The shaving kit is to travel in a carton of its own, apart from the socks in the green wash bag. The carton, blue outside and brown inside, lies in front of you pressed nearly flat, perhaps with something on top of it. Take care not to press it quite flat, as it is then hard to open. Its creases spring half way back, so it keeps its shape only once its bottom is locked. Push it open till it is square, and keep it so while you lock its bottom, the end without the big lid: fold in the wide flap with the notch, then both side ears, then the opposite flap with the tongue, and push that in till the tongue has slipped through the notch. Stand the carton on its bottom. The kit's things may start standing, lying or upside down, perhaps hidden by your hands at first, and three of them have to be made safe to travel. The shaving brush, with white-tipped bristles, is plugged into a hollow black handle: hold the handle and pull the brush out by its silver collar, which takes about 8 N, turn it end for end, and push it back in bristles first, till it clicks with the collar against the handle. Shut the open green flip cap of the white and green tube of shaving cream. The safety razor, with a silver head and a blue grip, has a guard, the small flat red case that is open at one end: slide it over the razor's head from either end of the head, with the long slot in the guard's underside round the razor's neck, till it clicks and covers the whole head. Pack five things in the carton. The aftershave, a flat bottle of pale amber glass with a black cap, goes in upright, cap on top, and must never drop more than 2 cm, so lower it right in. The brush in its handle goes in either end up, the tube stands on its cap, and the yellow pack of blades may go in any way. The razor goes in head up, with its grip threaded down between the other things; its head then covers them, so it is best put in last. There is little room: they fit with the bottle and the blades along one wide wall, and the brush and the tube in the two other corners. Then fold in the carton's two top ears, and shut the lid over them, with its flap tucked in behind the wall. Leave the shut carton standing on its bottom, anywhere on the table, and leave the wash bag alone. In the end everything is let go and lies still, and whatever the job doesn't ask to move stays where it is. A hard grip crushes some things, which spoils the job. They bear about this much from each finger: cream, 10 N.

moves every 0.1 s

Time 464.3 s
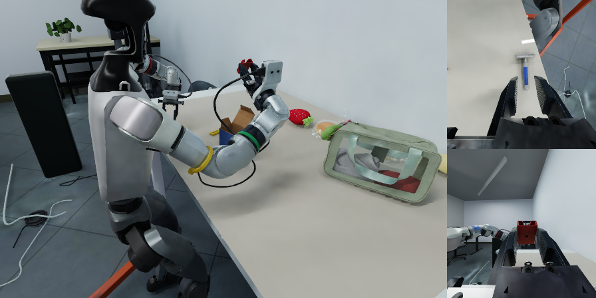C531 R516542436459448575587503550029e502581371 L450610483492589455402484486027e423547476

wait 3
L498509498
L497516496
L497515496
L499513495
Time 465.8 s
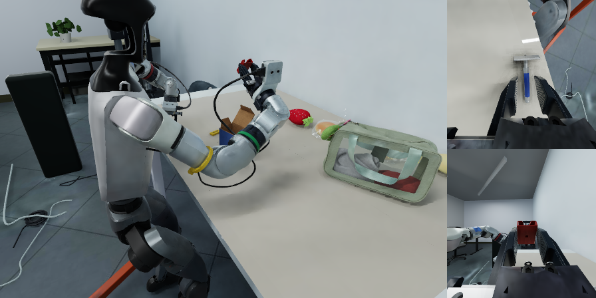C531 R516542436459448575587502550029e502581371 L449620480492589456402484486027e424550477

L499505496
L500503497
L500501498499501500474
L499501499499501501474
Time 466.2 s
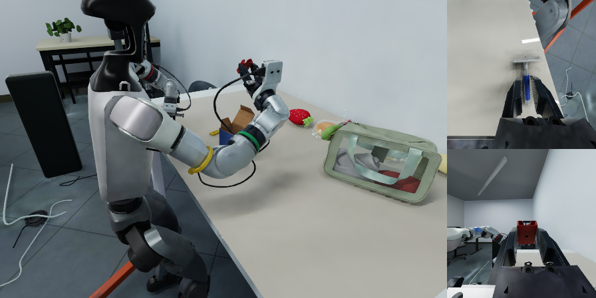C531 R516542436459448575587502550029e502581371 L449621479492589456402484486012e424550477

L500500499499501500487
L500500499500500500493
L500500499500500500493
L500500499500500500493
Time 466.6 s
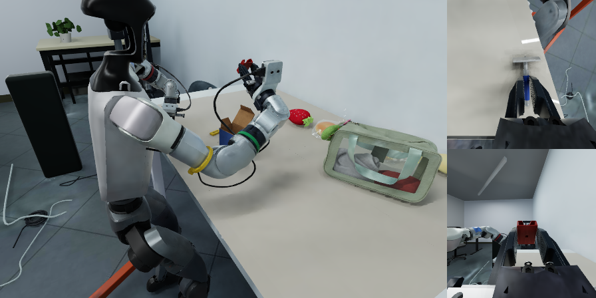C531 R516542436459448575587502550029e502581371 L449621479492589455402484486009e424550477

hold
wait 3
R505506506495504498490e501499499
R518521516485515495490e503496494
R531535522477524492490e505494489
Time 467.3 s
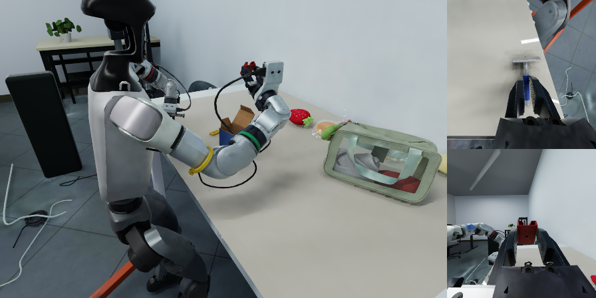C531 R520546439466456583592505540029e502580370 L449621479492589455402484487009e424550477

R530534519478523492490e504494490
R516519511488513495490e502497496
R505506505496504498490
hold
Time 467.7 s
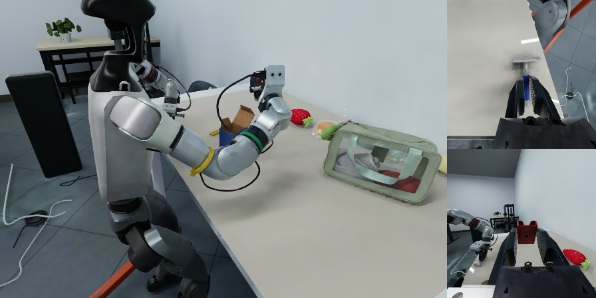C531 R526553442478471593597505525029e503579368 L449621479492589455402484487009e424550477

hold
hold
R499498501
R499498501
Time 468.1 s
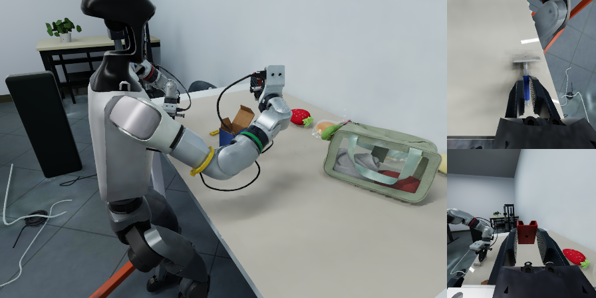C531 R526553442478471593597504525029e503579368 L449621479492589455402484487009e424550477

hold
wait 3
L505486500501501499493
L509472500502502498493
L510470499501502498493
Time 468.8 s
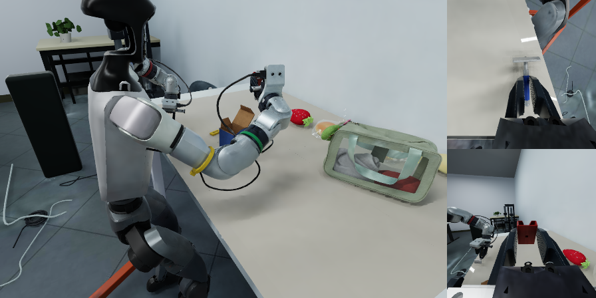C531 R526553443477471593597504525029e503579368 L450616480492590458402486487009e423548476

L523483497502504495493
L535494496504506493493
L543497497507507491493
L531498498505505493493
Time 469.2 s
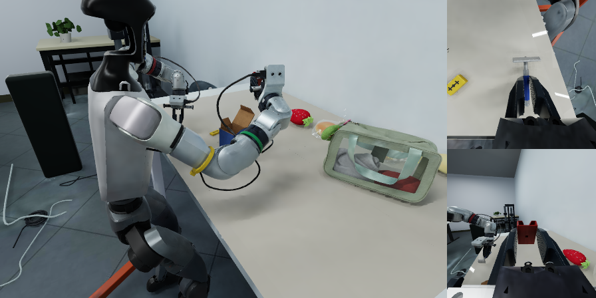C531 R526553443477471593597504525029e503579368 L460613479496593463400493493009e425547476

L531497499505505492493
L537497498506506490493
L546496497507507488493
L532496498505505492493
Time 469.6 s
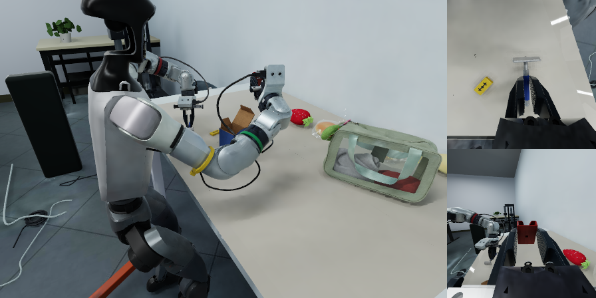C531 R526553443477471593597504525029e503579368 L471613478502595469400502500009e430548477

L532493497505505491493
L537490498506504489493
L545489495507506486493
L546487494507506485493
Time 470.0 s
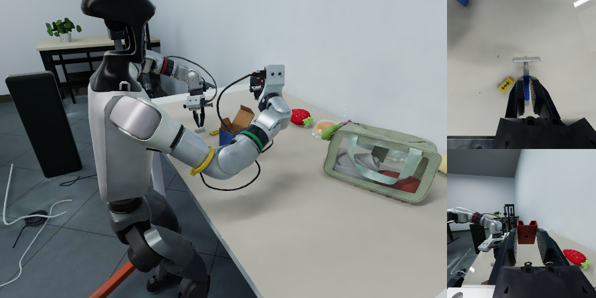C531 R526553443477471593597504525029e503579368 L483611477511596476401513506009e434548477

L546485494507506485493
L544484493506505485493
L544481492506505485493
L544478493506504484493
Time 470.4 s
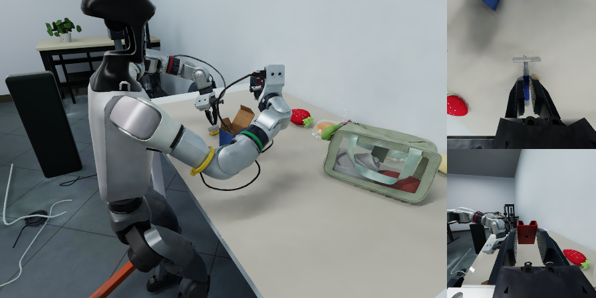C531 R526553443477471593597504525029e503579368 L496607475524595482405527513009e439548476

L541478492506505484493
L540475491505504483493
L540472489505504482493
L537472487504504483493
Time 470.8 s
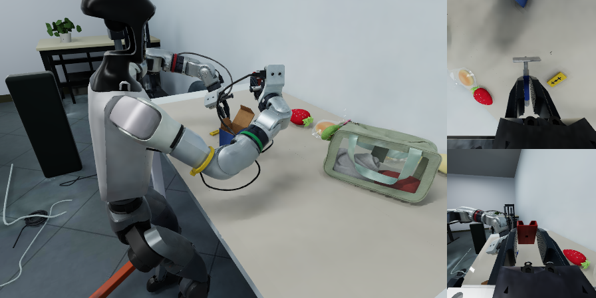C531 R526553443477471593597504525029e503579368 L508600473540591486411542520009e442547476

L536470486504504483493
L536467486504504482493
L534468486504504483493
L532466485503504482493
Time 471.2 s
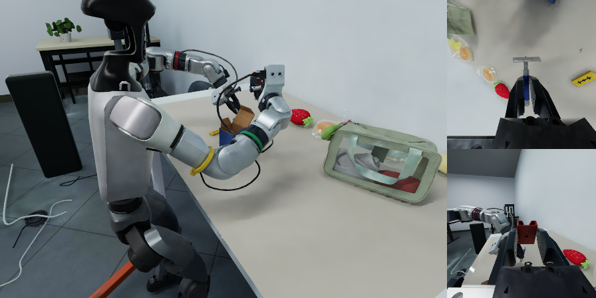C531 R526553443477471593597504525029e503579368 L518593470554583489420555525009e445546475

L532463483503504481493
L528464483503504482493
L524461481502504481493
L521458480502503480493
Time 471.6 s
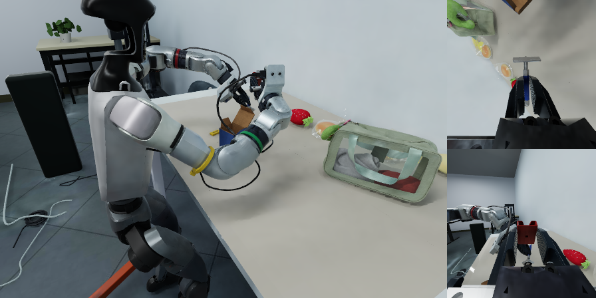C531 R526553443477471593597504525029e503579368 L526583465568573490432567529009e446545474

L518460481501503482493
R506502494499501499490 L514458481501503482493
R511505488498502499490 L511454480501503481493
R513505487498503499490 L509456480501502482493
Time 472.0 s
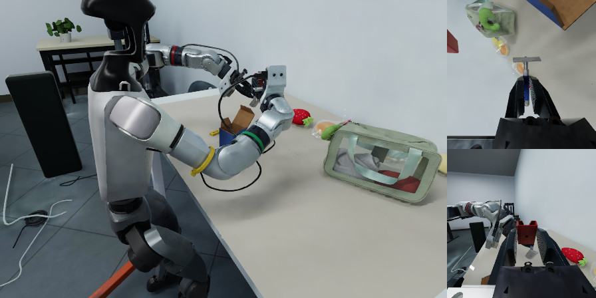C531 R527553441477473594597504524029e503578367 L530572460579560489446578531009e444543474

R517510489497505499490 L509455478501502481493
R519516493495506499490 L508455479501503481493
R521519494494507499490 L507455481501503481493
R514514496496505499490 L505467486500502487493
